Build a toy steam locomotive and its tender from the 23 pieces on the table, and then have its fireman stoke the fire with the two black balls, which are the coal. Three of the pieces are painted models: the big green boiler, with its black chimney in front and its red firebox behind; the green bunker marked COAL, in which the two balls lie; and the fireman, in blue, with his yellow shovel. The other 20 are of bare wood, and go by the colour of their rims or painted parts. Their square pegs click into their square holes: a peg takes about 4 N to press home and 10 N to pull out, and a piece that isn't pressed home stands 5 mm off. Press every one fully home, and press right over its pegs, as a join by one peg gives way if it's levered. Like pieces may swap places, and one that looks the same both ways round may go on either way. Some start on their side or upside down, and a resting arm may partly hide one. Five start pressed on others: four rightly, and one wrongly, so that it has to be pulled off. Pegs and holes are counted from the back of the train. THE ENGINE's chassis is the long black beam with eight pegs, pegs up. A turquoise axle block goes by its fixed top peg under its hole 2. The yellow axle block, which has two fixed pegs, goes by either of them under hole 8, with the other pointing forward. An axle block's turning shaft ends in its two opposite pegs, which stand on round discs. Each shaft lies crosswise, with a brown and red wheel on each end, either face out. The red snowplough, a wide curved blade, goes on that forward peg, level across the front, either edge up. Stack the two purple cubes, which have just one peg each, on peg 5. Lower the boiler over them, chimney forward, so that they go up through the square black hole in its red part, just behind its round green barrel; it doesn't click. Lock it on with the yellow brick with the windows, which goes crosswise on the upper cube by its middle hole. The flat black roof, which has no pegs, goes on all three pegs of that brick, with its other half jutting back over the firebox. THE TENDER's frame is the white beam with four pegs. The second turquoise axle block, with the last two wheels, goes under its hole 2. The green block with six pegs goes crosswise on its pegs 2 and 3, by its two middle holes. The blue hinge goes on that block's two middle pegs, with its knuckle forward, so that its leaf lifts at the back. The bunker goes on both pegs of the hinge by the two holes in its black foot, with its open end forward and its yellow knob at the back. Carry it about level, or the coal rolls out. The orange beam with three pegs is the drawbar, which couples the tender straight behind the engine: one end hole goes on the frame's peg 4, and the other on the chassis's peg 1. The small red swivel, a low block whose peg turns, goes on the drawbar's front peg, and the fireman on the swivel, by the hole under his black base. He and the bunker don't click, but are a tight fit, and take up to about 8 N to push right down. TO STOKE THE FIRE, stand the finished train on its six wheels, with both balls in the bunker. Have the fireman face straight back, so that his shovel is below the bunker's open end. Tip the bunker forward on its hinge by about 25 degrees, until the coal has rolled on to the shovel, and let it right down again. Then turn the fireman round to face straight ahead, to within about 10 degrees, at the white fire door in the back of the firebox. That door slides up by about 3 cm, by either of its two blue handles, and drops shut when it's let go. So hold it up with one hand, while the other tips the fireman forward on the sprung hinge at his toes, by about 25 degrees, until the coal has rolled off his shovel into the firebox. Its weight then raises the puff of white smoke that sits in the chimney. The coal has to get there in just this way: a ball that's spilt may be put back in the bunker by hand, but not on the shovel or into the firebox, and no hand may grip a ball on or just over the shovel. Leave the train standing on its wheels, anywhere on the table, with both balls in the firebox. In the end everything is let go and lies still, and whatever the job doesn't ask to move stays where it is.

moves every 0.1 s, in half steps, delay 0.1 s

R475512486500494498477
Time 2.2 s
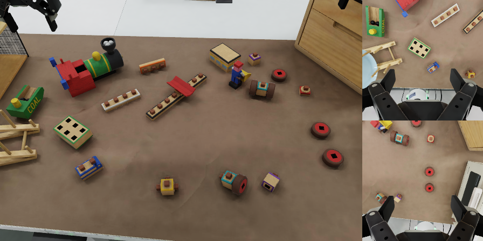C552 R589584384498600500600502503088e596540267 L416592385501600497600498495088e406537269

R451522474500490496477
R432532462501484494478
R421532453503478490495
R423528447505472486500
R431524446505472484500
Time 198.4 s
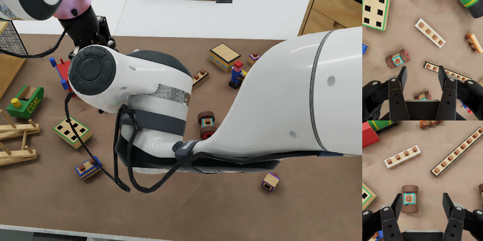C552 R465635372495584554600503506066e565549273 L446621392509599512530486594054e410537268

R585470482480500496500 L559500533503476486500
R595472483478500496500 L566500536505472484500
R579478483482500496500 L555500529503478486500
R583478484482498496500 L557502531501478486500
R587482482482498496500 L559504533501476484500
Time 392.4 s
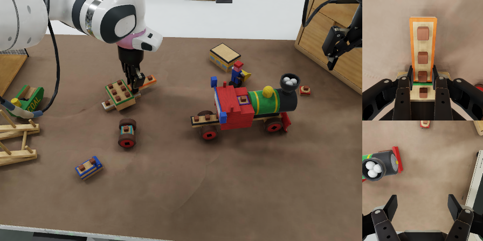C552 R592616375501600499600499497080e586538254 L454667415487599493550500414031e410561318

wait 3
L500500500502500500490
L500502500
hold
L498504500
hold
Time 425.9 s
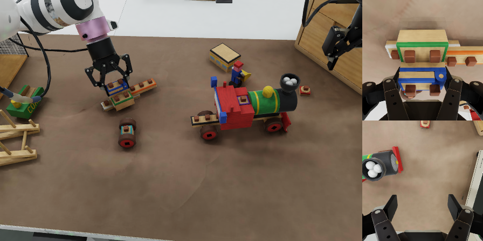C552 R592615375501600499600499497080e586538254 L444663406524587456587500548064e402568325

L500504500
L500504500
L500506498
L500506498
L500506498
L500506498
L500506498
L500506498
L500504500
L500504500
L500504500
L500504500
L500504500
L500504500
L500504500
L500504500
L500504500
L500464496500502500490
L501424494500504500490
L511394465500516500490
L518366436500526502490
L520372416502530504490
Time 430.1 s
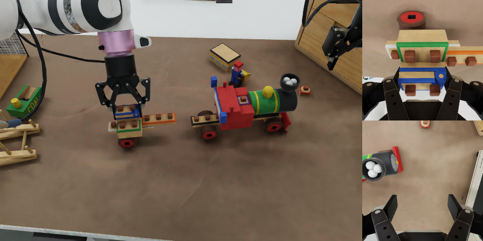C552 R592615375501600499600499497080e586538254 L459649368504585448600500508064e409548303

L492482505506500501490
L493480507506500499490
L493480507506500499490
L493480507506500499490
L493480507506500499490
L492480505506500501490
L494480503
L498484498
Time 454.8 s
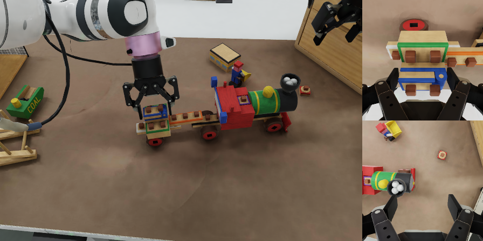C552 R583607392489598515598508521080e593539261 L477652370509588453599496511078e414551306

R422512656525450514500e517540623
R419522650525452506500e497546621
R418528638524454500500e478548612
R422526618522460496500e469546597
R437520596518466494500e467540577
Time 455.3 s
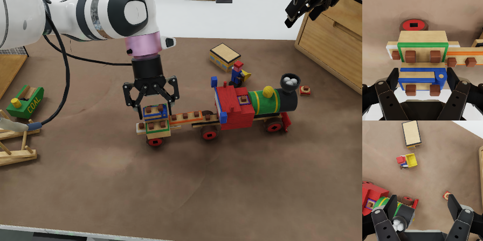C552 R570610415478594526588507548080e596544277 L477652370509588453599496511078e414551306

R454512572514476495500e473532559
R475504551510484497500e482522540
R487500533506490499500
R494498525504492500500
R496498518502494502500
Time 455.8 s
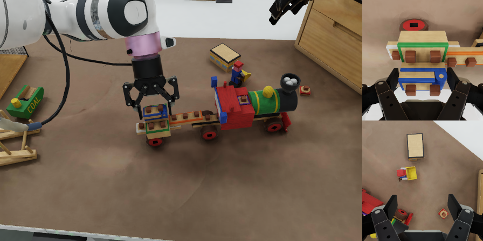C552 R563612424479593529582501557080e593547284 L477652370509588453599496511078e414551306

R494500517
R491504515
R493504513
R495504511
R497502506
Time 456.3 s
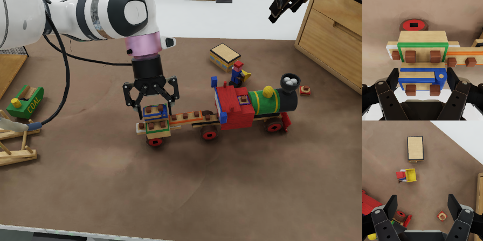C552 R563612426477593529581501559080e592548286 L477652370509588453599496511078e414551306

hold
hold
R501498494
R501498494
R501500494
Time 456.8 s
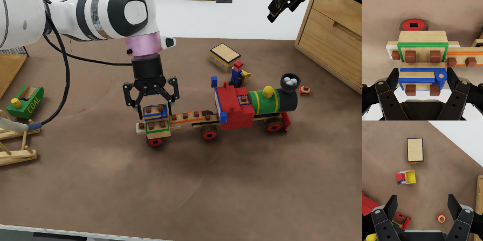C552 R563612427477593530581501559080e592549287 L477652370509588453599496511078e414551306

R501500494
R501500494
R501498494
R502498496
R502498496
R481508516502500500506 L498474498
R459520534502500502506 L498450498
R442528552504500502506 L500430500
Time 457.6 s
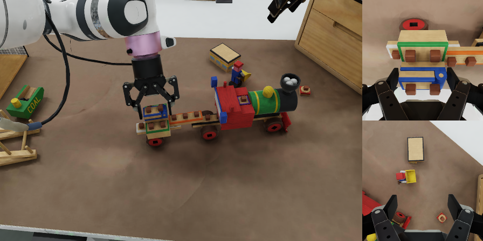C552 R562613427477593529580501559083e592549288 L477651370508588452599496511078e414551305

R430534571506500503500 L498414498
R424534585506502503500 L496406496504500500500
R424530593508502503500 L496406496
R425530597509502505500 L486408497510500499500
R427534597511502505500 L474410498516502499500
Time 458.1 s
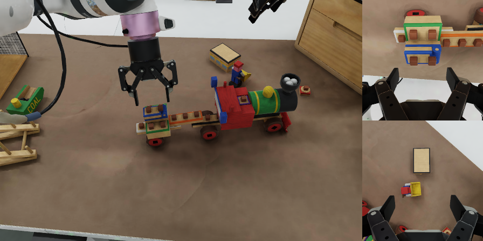C552 R550617434475592529579502562086e588555295 L477637371507589454600497510078e414548302

R430536595510504503500 L466414499520504498500
R436550590510504503500 L446424499522506498500
R442562586510504503500 L428436499524508500500
R447570579510504503500 L415450498524510500500
R458582570510504503500 L403466499524510502500
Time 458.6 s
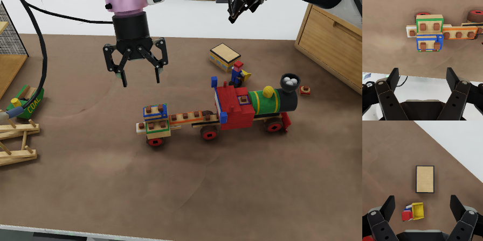C552 R538625445472591532578502563086e583567306 L470622373506593464600497509078e413544292

R468590561508504503500 L400478501526510502500
R475592553508504503500 L400488505526510500500
R482594542508504503500 L400494507528510499500
R485596536508504503500 L398500509528512499500
R488594527508504501500 L400502509526512502500
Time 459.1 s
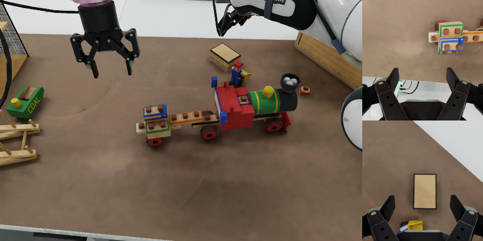C552 R533641452471590534578502563086e580577312 L454617375503597476600498505078e411539280

R492584521506502501500 L398502507528510501500
R493570515506502501500 L398502507528510501500
R495556511 L404502507526510502500
R497536506 L428504503520510500500
R498522504 L440502502518508500500
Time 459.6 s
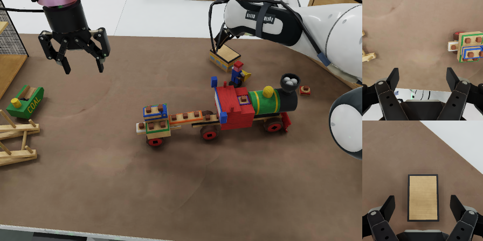C552 R532654454471589535579501562086e579582315 L437615378501599488600500501078e411537270

R498512502 L450502503516508501500
R498508502 L452502504516508501500
R498508502 L456502504514508501500
R498508500 L460502504514508499500
R500506500 L466502503512506499500
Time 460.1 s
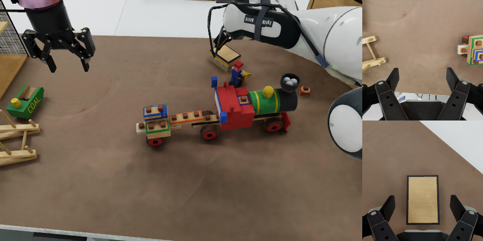C552 R532656455471588537579500562086e579583315 L429615379499600494600501499078e411537265

L468504503512506499500
R504500500 L470504503510506499500
R504498500 L470504503510506499500
R504498500 L474502502510506499500
L480504502510506499500
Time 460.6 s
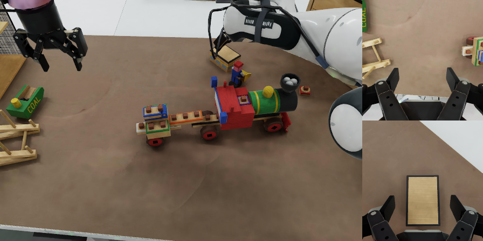C552 R532657455470588537579501562086e580583316 L425614379499600496600501498078e410537263

L486504501508506499500
L488506499508506499500
L490506501508504499500
L490506501508504499500
L492504499506504499500
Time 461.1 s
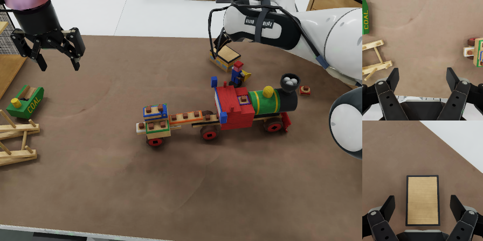C552 R532657455470588537579501562086e580583316 L423614380499600498600501497078e411537262

L494502497
hold
hold
hold
L504500502
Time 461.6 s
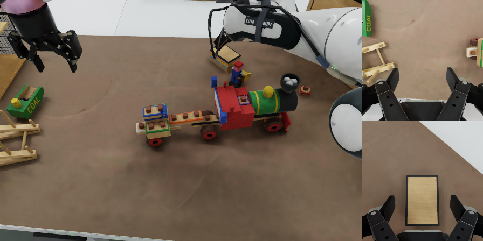C552 R532656455471588537579500562086e580583315 L422614379498600501600502495078e411537259

L504500504
L504500504
L504500504
L504500504
L504500504
R500516498 L504500504
R500528498 L504500504
R500534498 L504500504
R498534502 L502500504
R499530508
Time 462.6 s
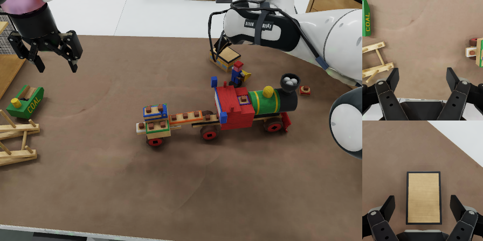C552 R532660454471589536579501562086e580583315 L422615379499600501600501496078e411537259

R497528510
R497526514
R495524514
R495524516
R495524516
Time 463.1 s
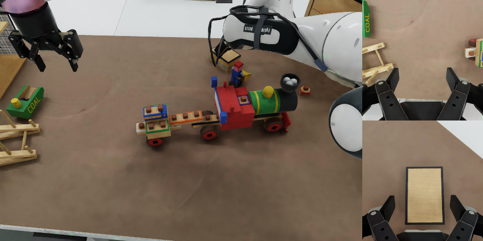C552 R533663453472589535579501562086e580583316 L422615380499600501600501496078e411537260

R495524516
R494520517
R494514517
R494510517
R494508517
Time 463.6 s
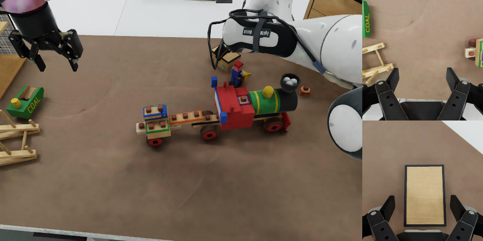C552 R533665453472589535579501561086e580584316 L422615380499600501600501496078e411537260

R495508516
R495508516
R495508516
R495506513
R497502512502500502460
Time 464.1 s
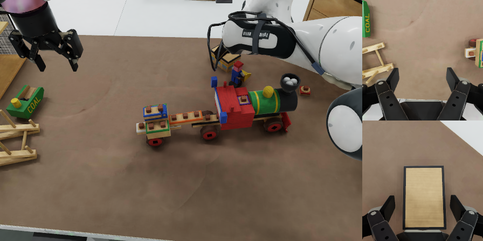C552 R532666453472589536579500561086e580584316 L422615380499600501600501496078e411537260

R497498510500500502460
R499496508500500502460
R498496504500500500460
R498500500498500500460
R498498498498500500460
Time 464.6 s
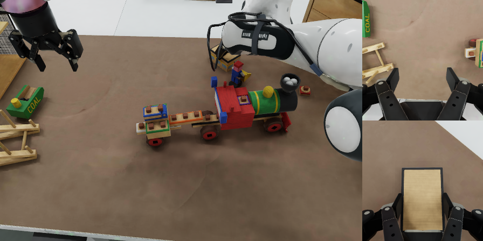C552 R532667455471588538579500561064e579586317 L422615380499600501600501496078e411537260

R498498496498500500460
R499498494
R499498494
R499498494
R500498496
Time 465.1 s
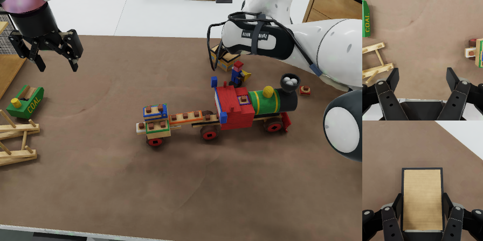C552 R532667455471588537579500562064e579587317 L422615380499600500600501495078e411537260

R500498496
R500498496
R500498496
R500498496
R500498496
R500498496
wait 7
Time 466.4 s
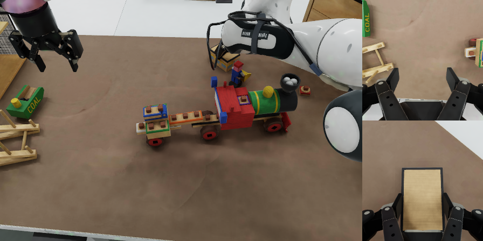C552 R532666455471588537579500562064e579586317 L423615379499600500600501495078e411537260

hold
hold
hold
hold
hold
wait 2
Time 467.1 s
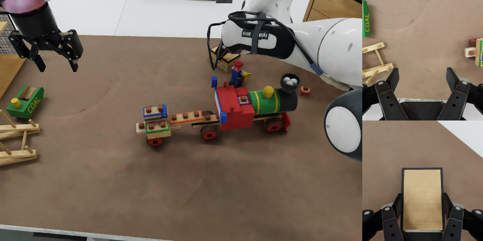C552 R532667455471588537579500561064e579586317 L423615379499600500600501495078e411537260

hold
R498458502500498500490
R500416500
R499396494500482500490
R499390488500468500490
R498406482500454500490
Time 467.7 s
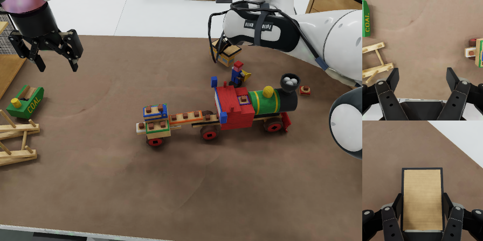C552 R532657454470589536577500564064e580582315 L423615379499600500600501496078e411537260

R500424480500448502490
R502438478500446504490
R502444478502446504490
R500446474502446504490
R499446470502446504490
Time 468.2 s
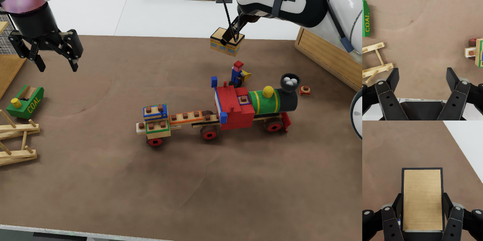C552 R532643447462589524553500585064e585577314 L423615379499600500600501496078e411537260

R499446464502446504490
R500448462503446506490
R504450457503446506490
R506452457503446506490
R508456455503448506490
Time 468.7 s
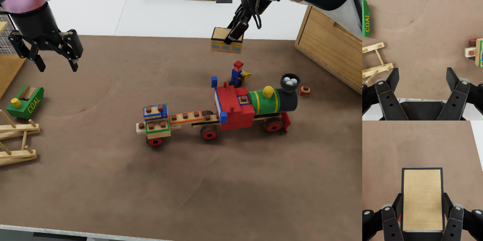C552 R530635437456589509521501598064e588575313 L423615379499600500600501496078e411537260

R510458453503448506490
R510460451503448506490
R511462449503448506490
R511464447502448504490
R513466447502448504490
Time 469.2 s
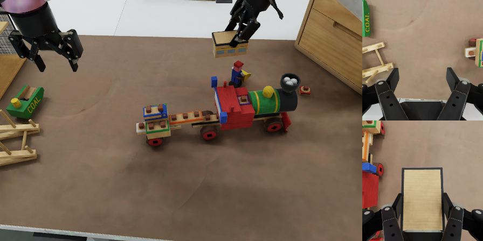C552 R530629424454589492487502599064e590574312 L423615379499600500600501496078e411537260

R515470446504448504490
R517474448504450504490
R521478450504450502490
R523480448504450502490
R525484449504448500490
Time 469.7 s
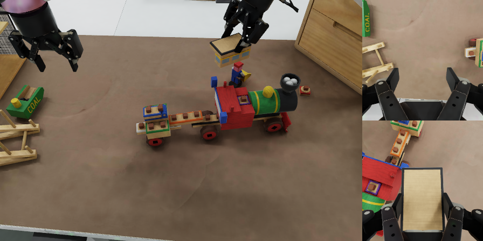C552 R528624410457587477455502589064e590572311 L423615379499600500600501496078e411537260

R526486451506448499490
R526488453506448499490
R526488455506450499490
R526490457506450499490
R526494459506450497490
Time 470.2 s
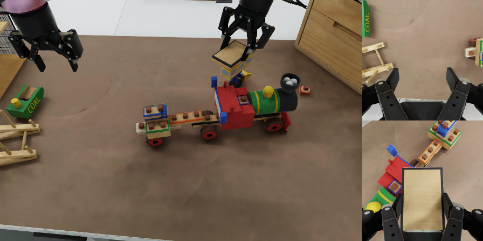C552 R528622396466587463427501569064e589570310 L423615379499600500600501496078e411537260

R527496461506450497490
R525498464506448497490
R523500468506448497490
R523500470506448497490
R524502476506450497490
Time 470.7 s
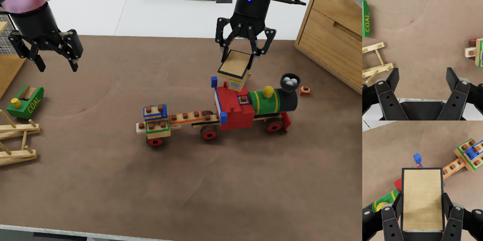C552 R529621385480586454409500541064e587569309 L423615379499600500600501496078e411537260

R522500482506450499490
R523502488506450499490
R523502492506448499490
R524502498506448499490
R522502504506448499490
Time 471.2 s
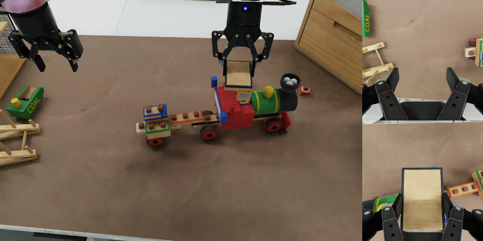C552 R530622377496586450400500508064e584569308 L423615379499600500600501496078e411537260

R519510514506464499490
R516516523506480501490
R517522529504492502490
R519526530
R519530530
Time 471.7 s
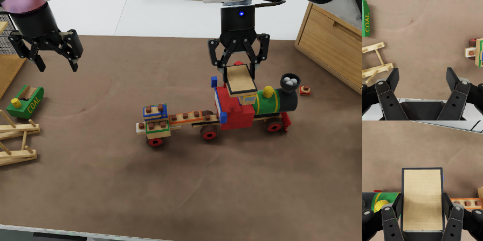C552 R530622374506587450401500488064e581569307 L423615379499600500600501496078e411537260

R519532530e524516518
R517530533506502501490e526516518
R515524533506502501490
R513518533506506501490
R511514533506506501490
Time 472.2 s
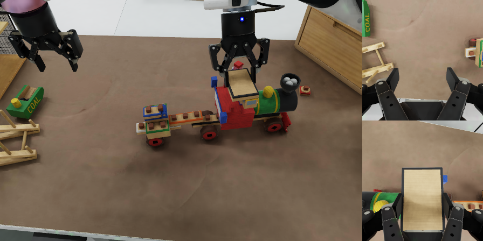C552 R531625374507586449401500486064e583569308 L422615379499600500600501496078e411537260

R509512533508506501490
R507512533508506501490
R507510528506506501490
R506508520502506502490
R501504512
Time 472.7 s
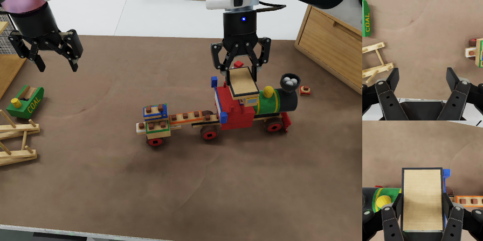C552 R533627377506587452401500487064e584570309 L422615379499600500600501496078e411537260

R499500506
R496496504
R494494503
R496494502
hold
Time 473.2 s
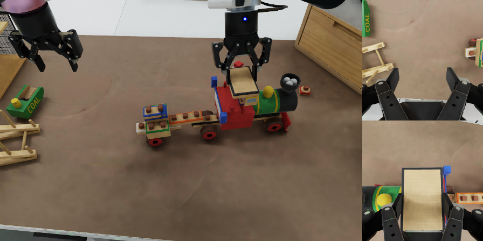C552 R533627378505588452401499489064e585571309 L422615379499600500600501496078e411537260

hold
hold
R502502496
R504500496
R506498495
